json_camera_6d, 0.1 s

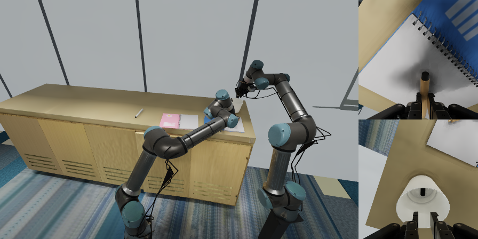R 477 -186 1399, -11 56 82, -97 12 -21, 22. L 404 11 1301, 46 53 71, -57 -43 69, 12. Camera 719, 1 -85 -52
{"right": {"position": [0.477, -0.186, 1.399], "rotation": [0.213, 0.823, -0.527, -0.971, 0.117, -0.209], "gripper": 0.022}, "left": {"position": [0.404, 0.011, 1.301], "rotation": [-0.677, 0.729, -0.104, -0.574, -0.434, 0.694], "gripper": 0.012}}

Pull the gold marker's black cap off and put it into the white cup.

{"right": {"position": [0.477, -0.186, 1.399], "rotation": [0.212, 0.823, -0.528, -0.971, 0.116, -0.209], "gripper": 0.022}, "left": {"position": [0.404, 0.014, 1.304], "rotation": [-0.676, 0.729, -0.106, -0.576, -0.434, 0.693], "gripper": 0.000}}
